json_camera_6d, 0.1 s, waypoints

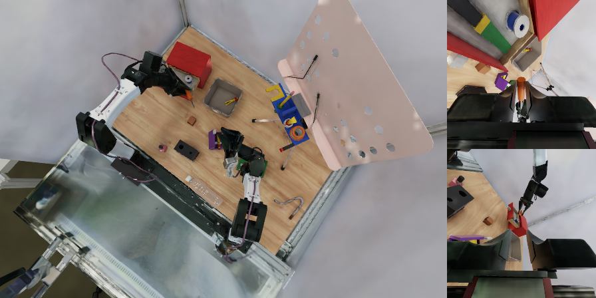R -9 -63 876, -90 -43 -4, 29 -53 -80, 34. L -170 -268 953, 61 -11 79, 60 -58 -55, 19. Camera 1087, 1 -15 -99
{"right": {"position": [-0.009, -0.063, 0.876], "rotation": [-0.322, 0.732, -0.601, 0.289, -0.528, -0.798], "gripper": 0.034}, "left": {"position": [-0.170, -0.268, 0.953], "rotation": [-0.520, -0.804, 0.287, 0.602, -0.583, -0.545], "gripper": 0.019}}

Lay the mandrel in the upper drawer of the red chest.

{"right": {"position": [-0.009, -0.063, 0.876], "rotation": [-0.327, 0.729, -0.601, 0.292, -0.527, -0.798], "gripper": 0.034}, "left": {"position": [-0.194, -0.291, 0.954], "rotation": [-0.638, -0.743, 0.204, 0.583, -0.638, -0.503], "gripper": 0.000}}
